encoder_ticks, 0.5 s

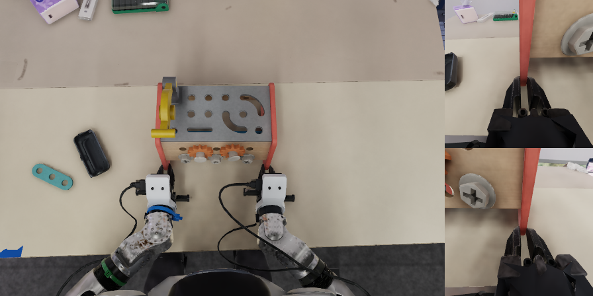R joints 3 -33 30 -36 37 26 -48, 271 -119 33, 91 -2 -40, -2 -100 1, 11. L joints -4 38 -37 -33 -43 20 51, 277 112 31, 91 -1 -41, -2 -100 -1, 11. Camera 103 -6 847, 26 -1 -97, -2 -100 1
2080,1667,2392,1639,2464,2343,1499,11,2007,2477,1623,1674,1554,2277,2630,11

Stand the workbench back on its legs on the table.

2079,1665,2393,1639,2453,2329,1503,0,2005,2479,1628,1671,1557,2265,2624,0
